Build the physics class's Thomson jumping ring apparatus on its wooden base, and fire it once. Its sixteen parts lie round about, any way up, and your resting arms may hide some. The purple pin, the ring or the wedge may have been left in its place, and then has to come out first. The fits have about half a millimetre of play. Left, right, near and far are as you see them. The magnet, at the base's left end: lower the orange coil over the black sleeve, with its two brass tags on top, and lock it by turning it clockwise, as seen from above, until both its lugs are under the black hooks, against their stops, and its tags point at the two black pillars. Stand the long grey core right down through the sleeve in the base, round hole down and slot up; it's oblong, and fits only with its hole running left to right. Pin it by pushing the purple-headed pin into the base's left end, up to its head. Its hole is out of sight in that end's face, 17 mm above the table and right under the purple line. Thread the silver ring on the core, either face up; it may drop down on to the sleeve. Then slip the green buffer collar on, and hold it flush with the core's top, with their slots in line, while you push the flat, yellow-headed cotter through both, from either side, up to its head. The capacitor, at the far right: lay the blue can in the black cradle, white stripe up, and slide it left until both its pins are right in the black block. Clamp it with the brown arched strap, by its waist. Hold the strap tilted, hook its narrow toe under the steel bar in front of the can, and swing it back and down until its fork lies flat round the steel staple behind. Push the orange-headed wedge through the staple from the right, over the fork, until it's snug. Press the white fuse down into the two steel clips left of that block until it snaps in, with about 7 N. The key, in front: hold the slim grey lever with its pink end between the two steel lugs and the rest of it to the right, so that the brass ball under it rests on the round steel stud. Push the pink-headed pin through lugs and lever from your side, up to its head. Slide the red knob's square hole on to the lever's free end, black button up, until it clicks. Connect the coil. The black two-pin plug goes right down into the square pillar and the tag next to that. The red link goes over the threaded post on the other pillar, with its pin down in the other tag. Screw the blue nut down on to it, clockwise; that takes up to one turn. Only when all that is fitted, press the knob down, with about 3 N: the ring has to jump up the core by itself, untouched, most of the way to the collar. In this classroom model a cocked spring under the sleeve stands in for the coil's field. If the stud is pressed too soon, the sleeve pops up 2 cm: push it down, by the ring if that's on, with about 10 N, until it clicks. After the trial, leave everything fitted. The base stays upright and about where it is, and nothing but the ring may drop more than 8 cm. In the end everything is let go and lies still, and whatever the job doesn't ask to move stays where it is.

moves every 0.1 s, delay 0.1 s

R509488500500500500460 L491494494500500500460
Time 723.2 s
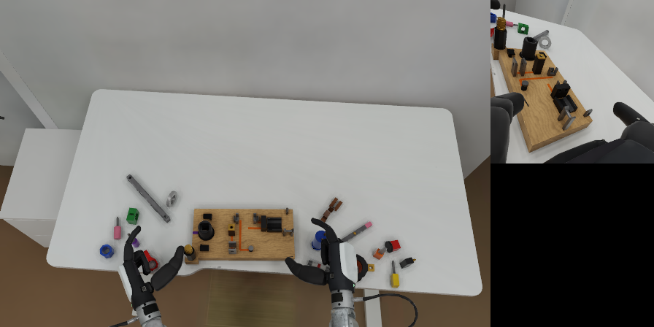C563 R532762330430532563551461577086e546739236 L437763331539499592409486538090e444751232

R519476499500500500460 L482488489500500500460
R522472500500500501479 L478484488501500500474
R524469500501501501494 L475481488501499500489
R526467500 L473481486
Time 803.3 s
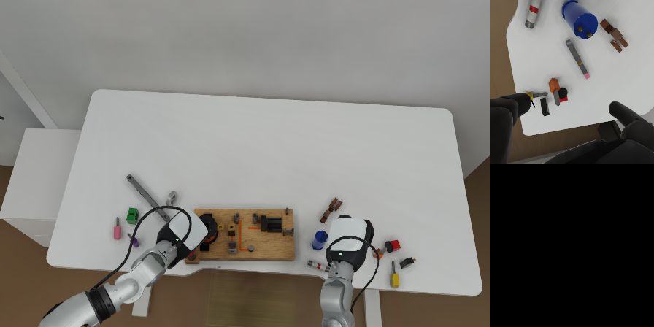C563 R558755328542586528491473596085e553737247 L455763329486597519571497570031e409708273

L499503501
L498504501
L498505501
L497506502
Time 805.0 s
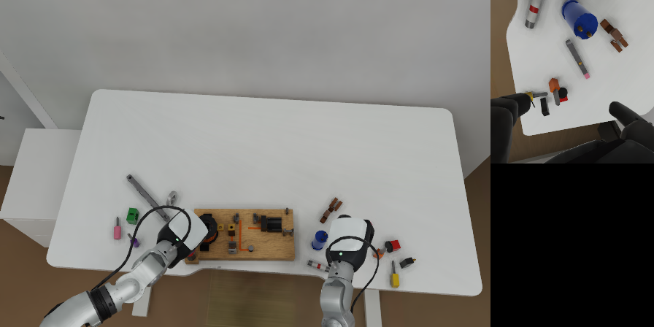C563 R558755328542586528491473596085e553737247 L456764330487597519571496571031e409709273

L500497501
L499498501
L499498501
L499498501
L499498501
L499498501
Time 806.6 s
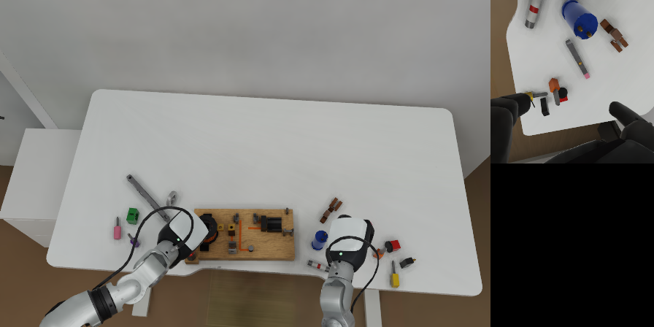C563 R558755328542586528491473596086e553737247 L455763329484597519570498571031e409708274

L499505500
L499506500
L500507500
L500507500
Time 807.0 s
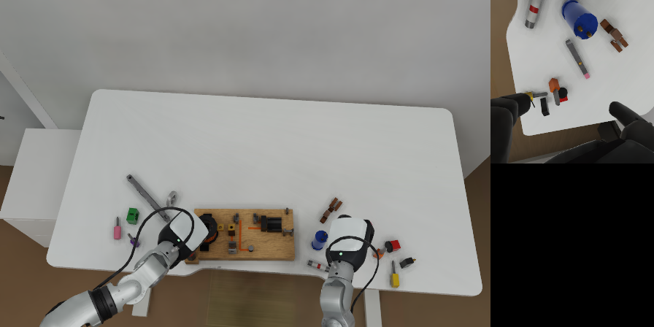C563 R558755328542586528491473596086e553737247 L455764329483597519570498571031e409709274

L500508500
L499509500
L499510499
L500510499
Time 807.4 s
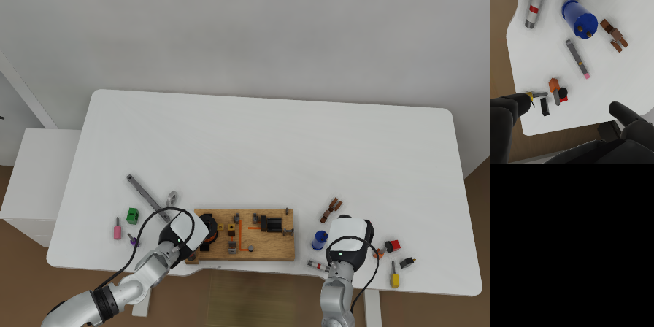C563 R558755328542586528491473596086e553737247 L455766330484597520570497571031e409710274

L500509499
L499508499
L499507498
L499506497498500500490
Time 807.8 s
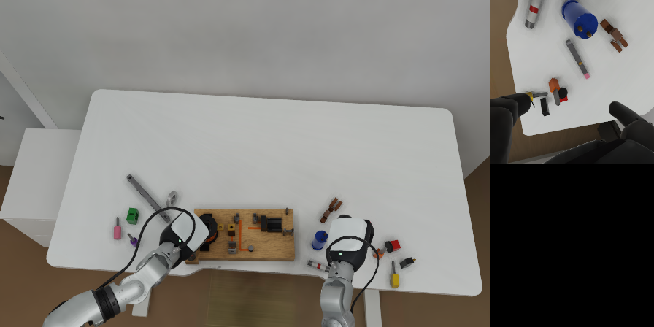C563 R558755328542586528491473596086e553737247 L455768330484597520570497571031e409710275

L500500500500500500490
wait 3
L500501500500505500490
L500501500500510500490
L501501499500513500490
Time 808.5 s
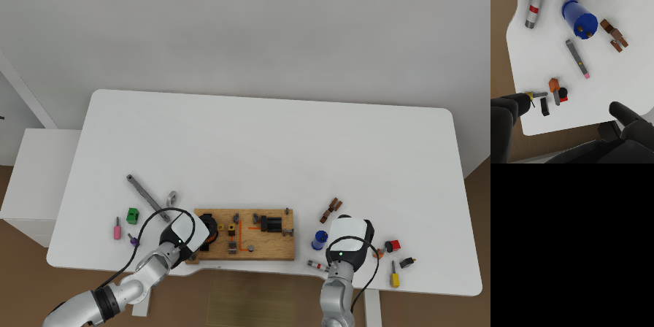C563 R558755328542586528491473596086e553737247 L455768330484596521574497567031e409710274

L501501499499512499490
L501501499499511499490
L501501499499511499490
L501501499499510499490
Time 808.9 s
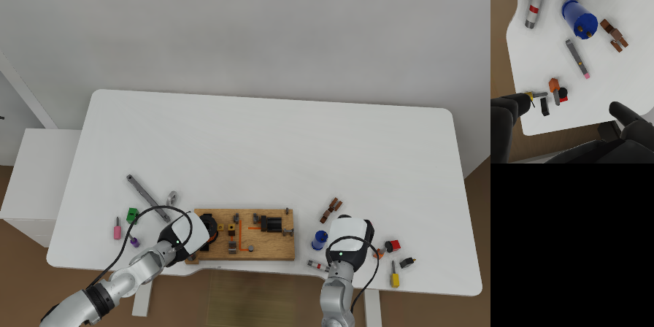C563 R558755328542586528491473596086e553737247 L455768330488596523583497556031e409708273

L501501499499511499490
L501501499499511499490
L501501499499511499490
L501501499499511499490
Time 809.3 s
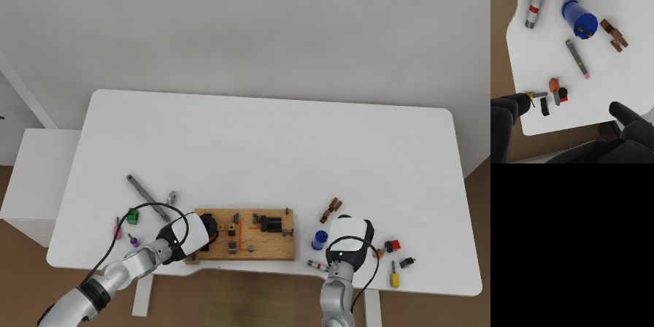C563 R558755328542586528491473596086e553737247 L455768330492597525591497542031e409708274

L501501499499511500490
L501501499499511499490
L501501499499510499490
L501501499499510499490
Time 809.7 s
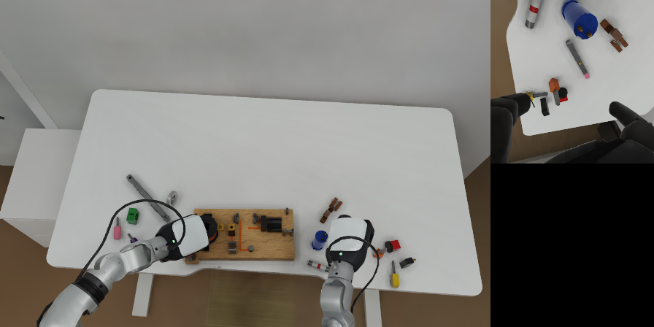C563 R558755328542586528491473596086e553737247 L456768330495596526596497529031e410707275

L501501499499510499490
L501501499499510499490
L500501499499510499490
L500501499499510499490
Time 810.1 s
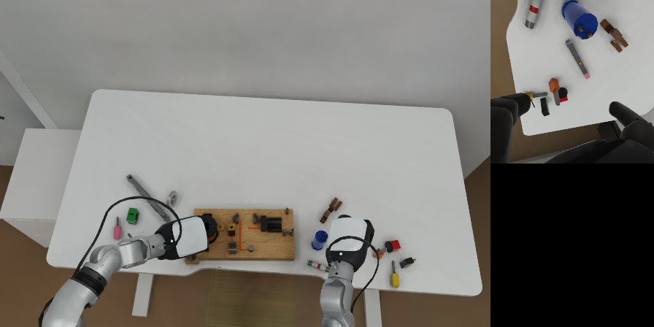C563 R558755328542586528491473596086e553737247 L456768330498596527598497517031e411707277

L500501499498510499490
L500501499498510499490
L500501499498510499490
L500501499499509499490
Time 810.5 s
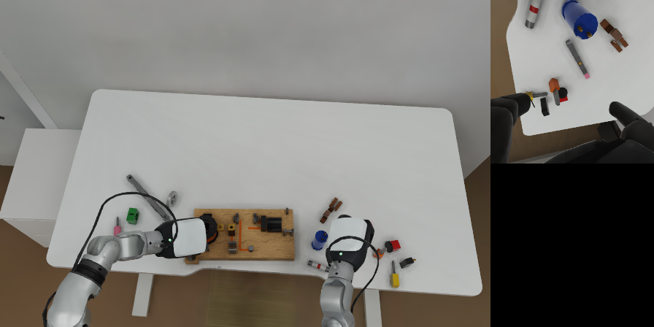C563 R558755328542586528491473596086e553737247 L456768330502596526600497503031e413707281

L500501499499509499490
L500501499499510499490
L500501499498510500490
L500501499498510500490
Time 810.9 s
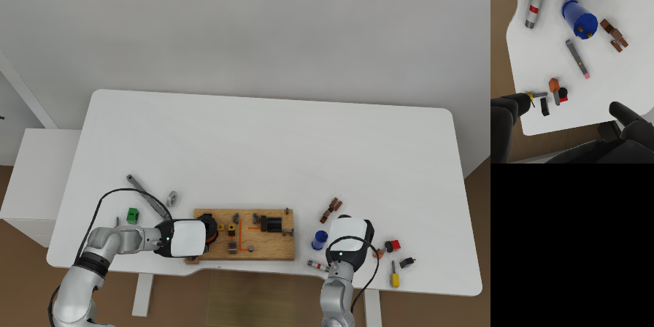C563 R558755328542586528491473596086e553737247 L456768330506596526599497488031e415707284

L500501499499509499490
L500501499499509499490
L500501499499510499490
L500501499499510500490
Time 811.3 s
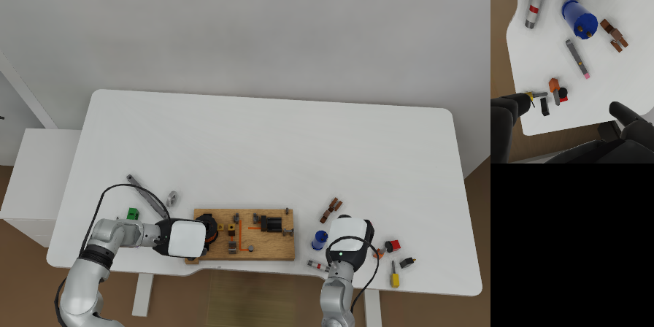C563 R558755328542586528491473596086e553737247 L456768330510596524597496476031e418707288

L500501499499510499490
L500501499499510499490
L500501499499510499490
L500501499499510500490
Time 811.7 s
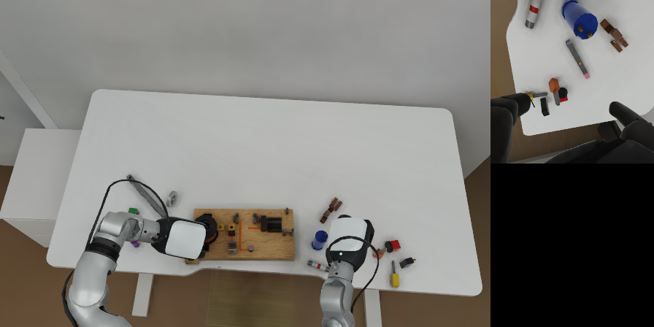C563 R558755328542586528491473596086e553737247 L456768330513596523593496464031e421706291

L500501499499510500490
L500501499499510500490
L500501499499510499490
L500501499499506499490
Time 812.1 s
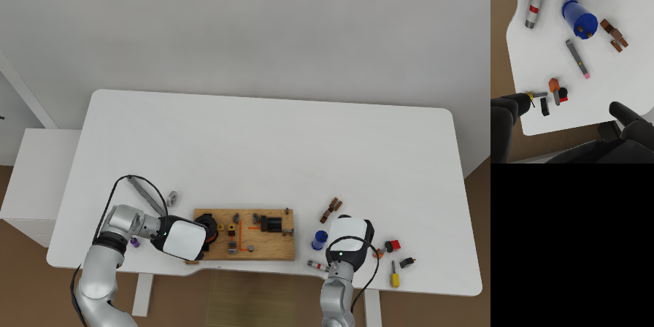C563 R558755328542586528491473596086e553737247 L456768330516597521588496452031e424706293

hold
hold
hold
hold
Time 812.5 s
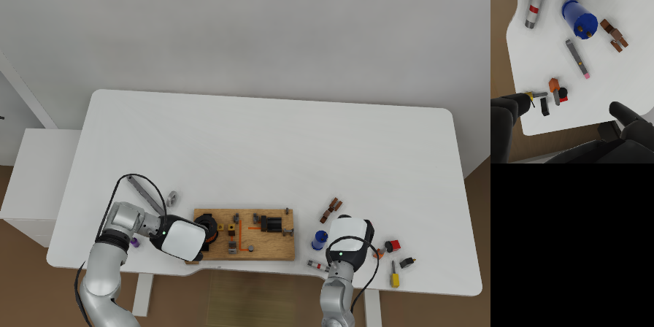C563 R558755328542586528491473596086e553737247 L456768330517596520586495450031e426706294

L500500500500500500529
L500499500500500500529
L500499500500500500516
L502498500501500499506
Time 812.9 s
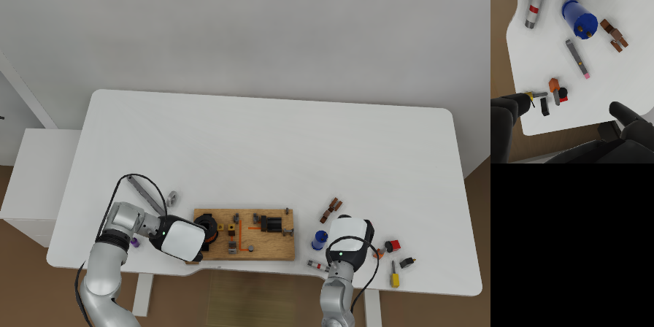C563 R558755328542586528491473596086e553737247 L455769330516597520587496450046e426706294

L502493501
L503488500
L503485501500493499500
L503485500500485498500e488486489
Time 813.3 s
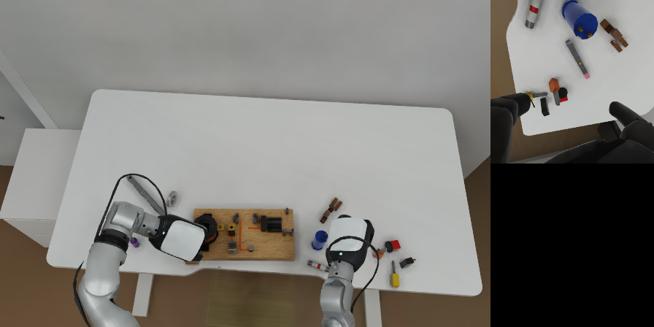C563 R558755328542586528491473596086e553737247 L455767330514597521588497452046e424705293

L504489500500484498500e488489489
L507494498499487497500
L505500498498490498500
L505497500499490498500
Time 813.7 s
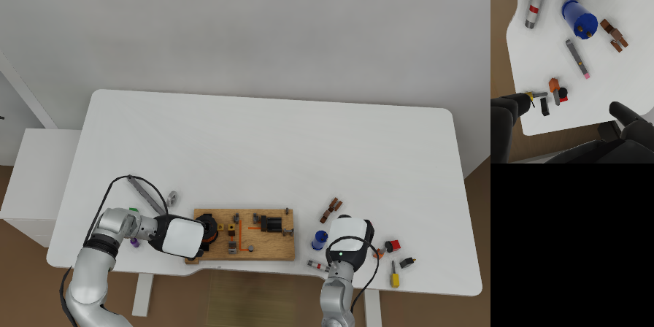C563 R558755328542586528491473596086e553737247 L455765330510597523595498469046e420702290

L505496501500490498500
L506496500500489498500
L506496500501490497500
L506496500501490497500
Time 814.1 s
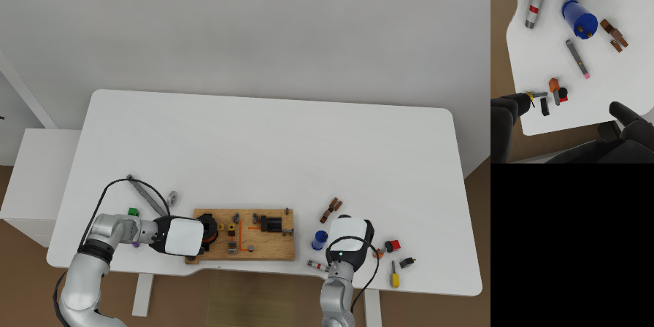C563 R558755328542586528491473596086e553737247 L454765330506597524598498481046e418702287

L506495501501490497500
L507495502501490498500
L506495503501490498500
L506495503501489498500
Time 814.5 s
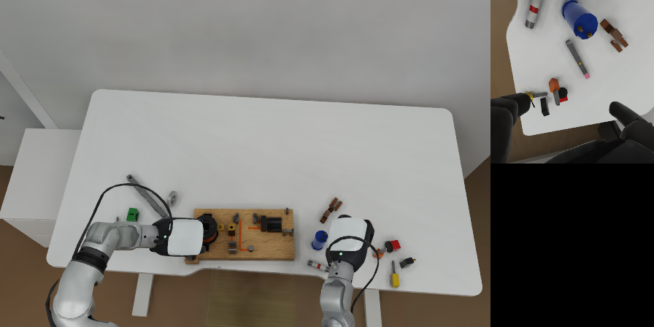C563 R558755328542586528491473596086e553737247 L454766330502597524600499495047e414703283

L506495502501486497500
L506495502501482497500
L506495503501480497500
L506494503502479498500
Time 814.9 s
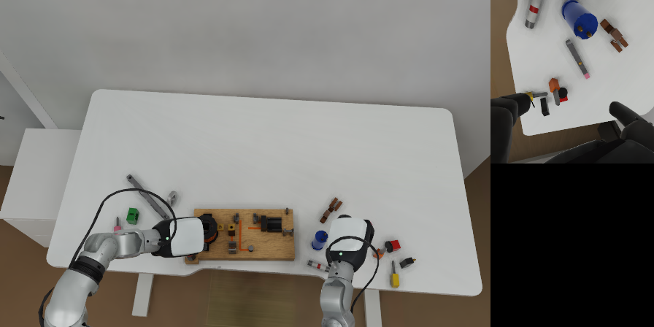C563 R558755328542586528491473596086e553737247 L454766330498597524599499513047e412703279

L506494503502479498500
L507494502502479497500
L506494503502479498500
L504494504502479498500
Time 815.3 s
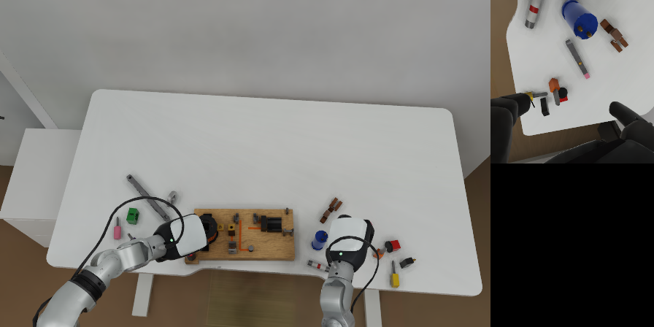C563 R558755328542586528491473596086e553737247 L455766329492597523592499538047e410703275

L504494504502479498500
L502495504502478499500
L501494504502478499500
L501494505503479500500
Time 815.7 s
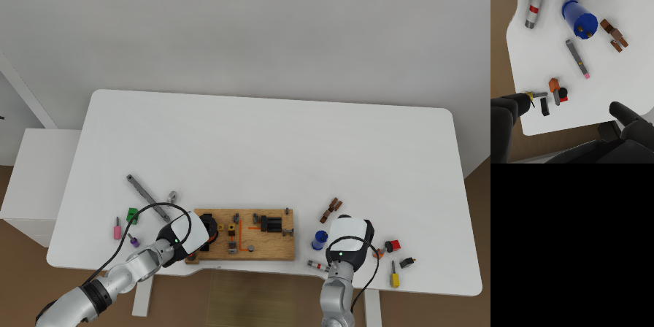C563 R558755328542586528491473596086e553737247 L455766329486597519577499564047e410705275

L501494505503479500500e503513509
L501494505503479500500e505516512
L499494508505479500500
L498494511507481500500
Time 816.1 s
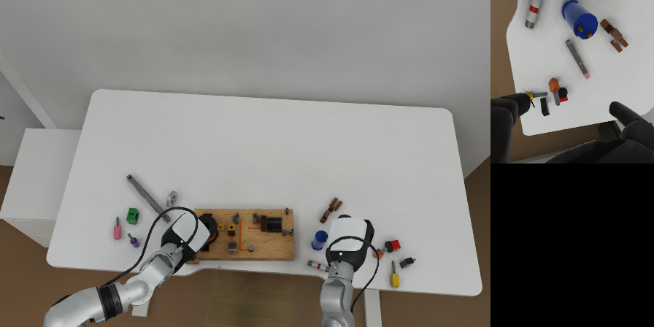C563 R558755328542586528491473596086e553737247 L456768328481597512559502581047e412710279

L498496509506485500500
L498499507505492500500
L498500506505497500500
L500501506505500500500
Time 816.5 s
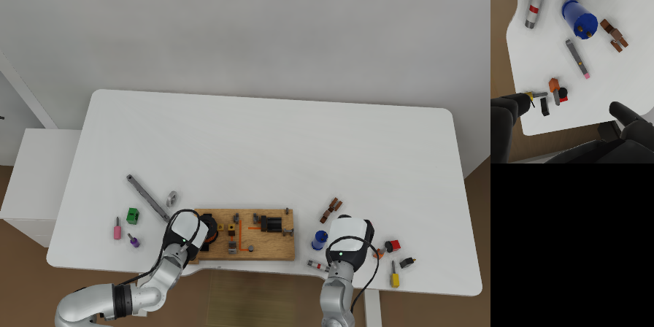C563 R558755328542586528491473596086e553737247 L455769328479597511550501587047e414712282

L501499507505501500500
L502497507505501500500
L501495507505501500500
L501495506504501500500
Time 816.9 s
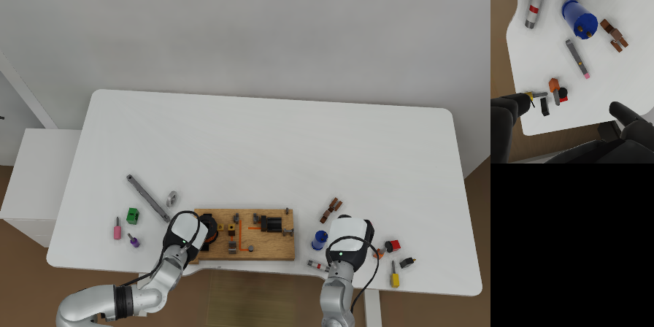C563 R558755328542586528491473596086e553737247 L455770328479597511550500587047e414713282

L501495505504501500500
L501495505504501500500
L501495505503501500500
L501495504
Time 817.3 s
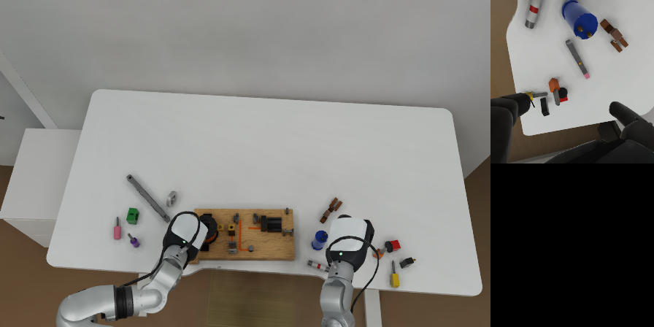C563 R558755328542586528491473596086e553737247 L455770329479597513550499586047e414713282

L502496503
L501498502
hold
hold
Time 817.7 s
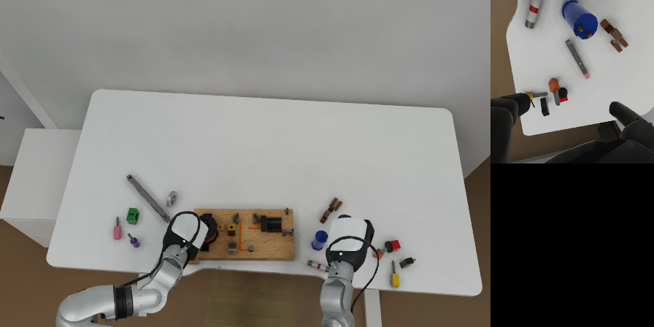C563 R558755328542586528491473596086e553737247 L455769329479597514551498586047e414713282

L501499501501500500460
L500499500501500500460
L500500500500500500474
L500500500500500500474
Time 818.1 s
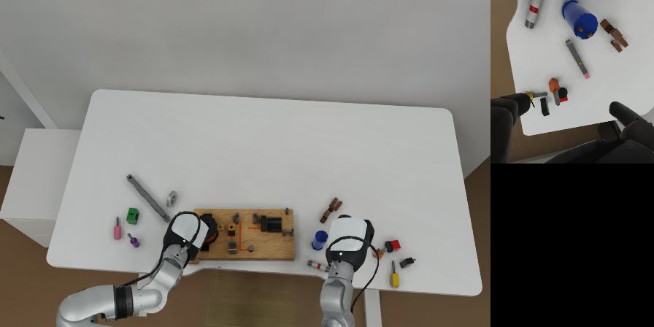C563 R558755328542586528491473596086e553737247 L455769330479597515551498586032e414713282

L500501500500500500474
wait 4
L500500500500505500490
L500500500500510500490
L501500499499513500490
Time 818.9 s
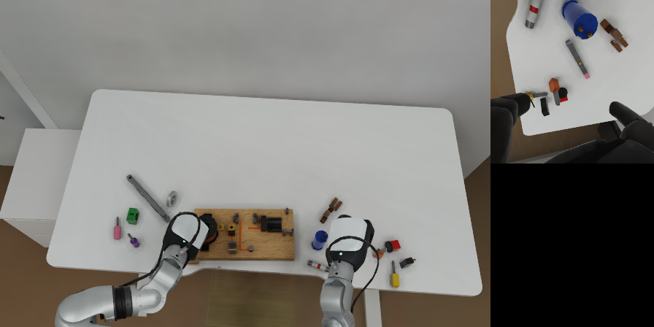C563 R558755328542586528491473596086e553737247 L455769330480597517557497582032e412712280

L501500499499512499490
L501500499499511499490
L501499499499511500490
L501499499499510500490
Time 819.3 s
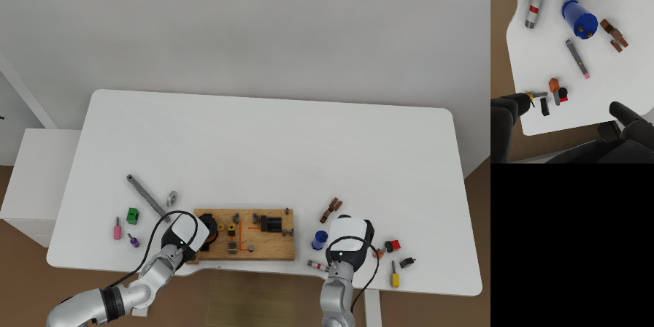C563 R558755328542586528491473596086e553737247 L455769330483597519568497573032e410710276

L501499499499510500490
L501499500499511499490
L501499499499511499490
L501499499499511499490
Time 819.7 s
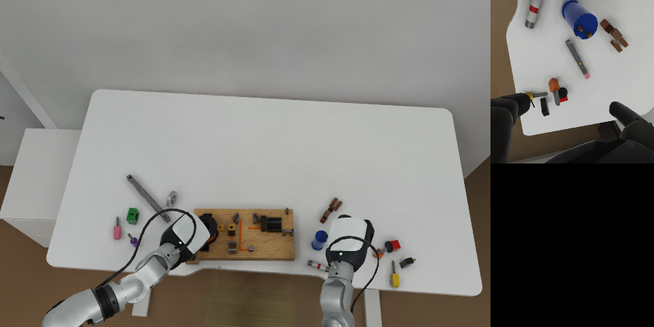C563 R558755328542586528491473596086e553737247 L455769330485597521577498564032e409708275

L501499499499510499490
L501499499499510499490
L501498499499510499490
L501498499499511499490
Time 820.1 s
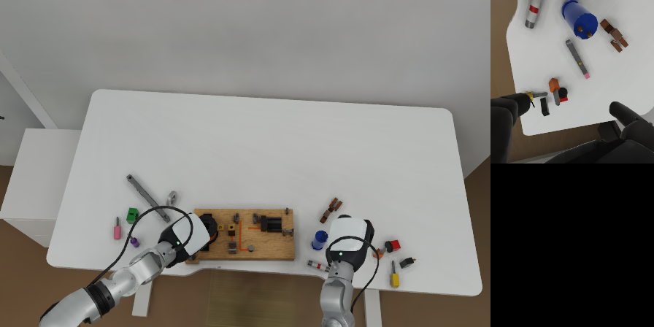C563 R558755328542586528491473596086e553737247 L456770330488597523584497554032e409707274

L500499499499511499490
L500499499499511499490
L501499499499510499490
L501499499499510499490
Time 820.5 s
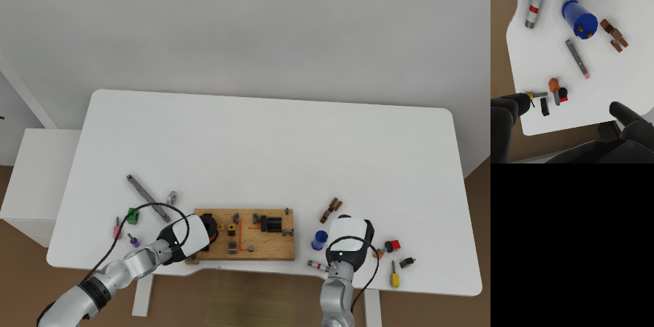C563 R558755328542586528491473596086e553737247 L456769330492597525592497540032e409706275

L501499499499510499490
L501498499499510498490
L501498499499510498490
L500498499498514498490
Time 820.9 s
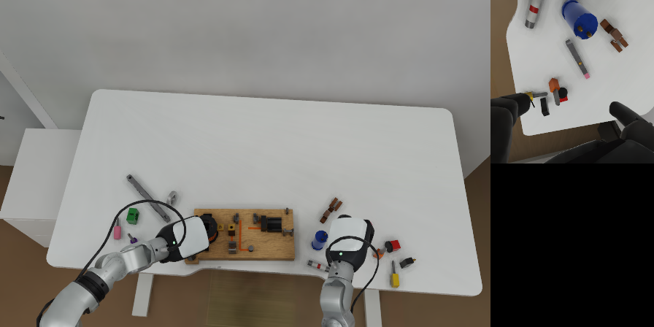C563 R558755328542586528491473596086e553737247 L456770330495596526596497528032e410706276

L500498500498517499490
L499498500498515499490
L499498500499511499490
L500498500499509498490
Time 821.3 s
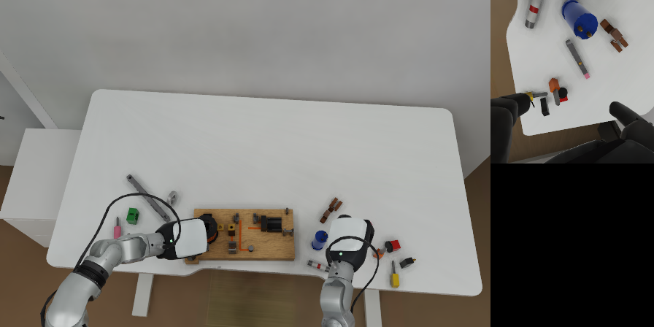C563 R558755328542586528491473596086e553737247 L456770330501597526600497507032e413706281

L500498500499509498490
L500498500499509499490
L500498500499509499490
L500498500499509499490
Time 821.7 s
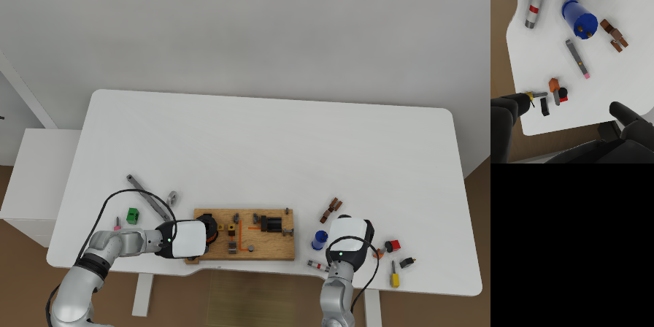C563 R558755328542586528491473596086e553737247 L456770330504597525600497495032e415706283

L500498500499509499490
L499498500499509499490
L499498500499509499490
L499498500499509499490
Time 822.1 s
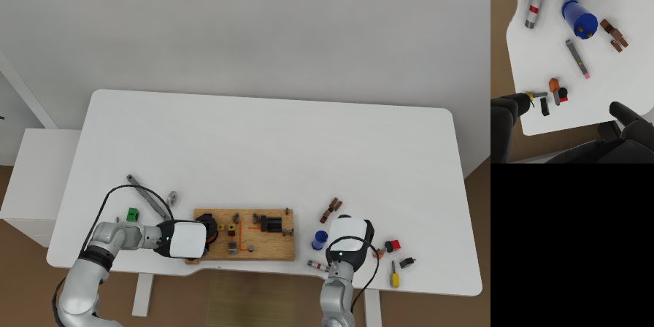C563 R558755328542586528491473596086e553737247 L456770330508597524598497481032e417706287

L499498500499509499490
L499498500499508499490
L500498500499508499490
L500498500499508499490
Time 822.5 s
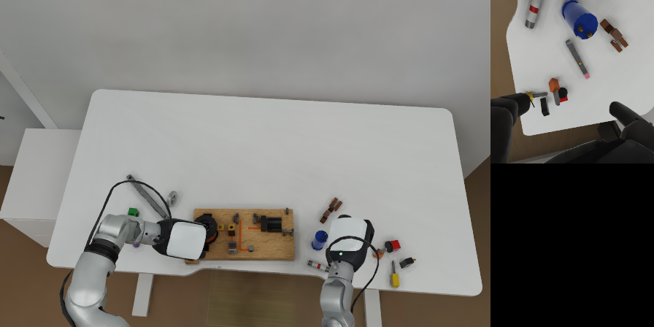C563 R558755328542586528491473596086e553737247 L456770330511597523594497467032e421706290

L500498500499509499490
L499498500499509498490
L499498500499509498490
L500498500499509499490
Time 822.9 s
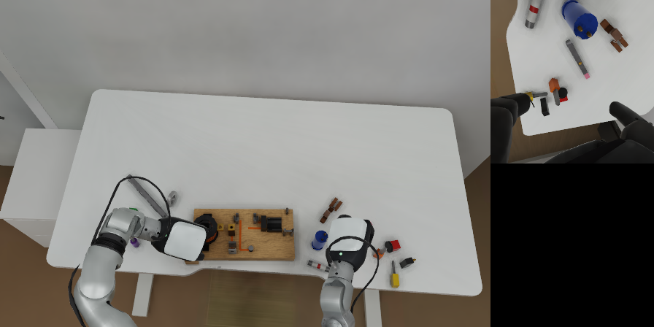C563 R558755328542586528491473596086e553737247 L456770330515597521590496456032e424706293

L500498500500509499490
L500498501500505499490
L500498501
L500500500500500500490
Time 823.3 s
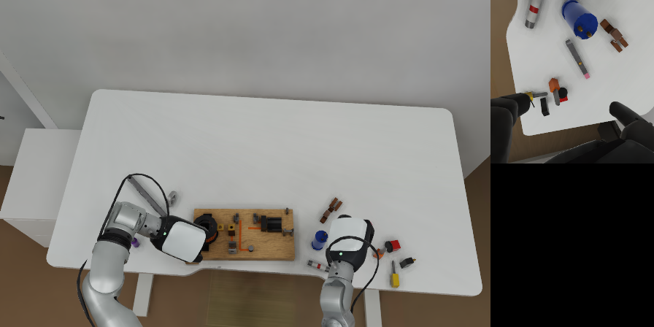C563 R558755328542586528491473596086e553737247 L456770330516597519585496448032e427706295

hold
hold
hold
L500500500500503500490
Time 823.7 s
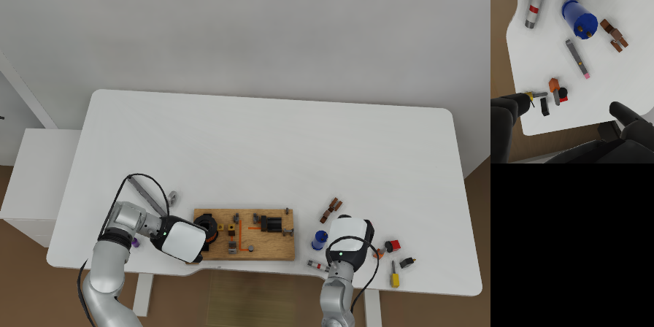C563 R558755328542586528491473596086e553737247 L456770330516597520585496447032e427706295

L500500500500506500490
L499500500500508500490
L500500500500509499490
L500500500500500500490
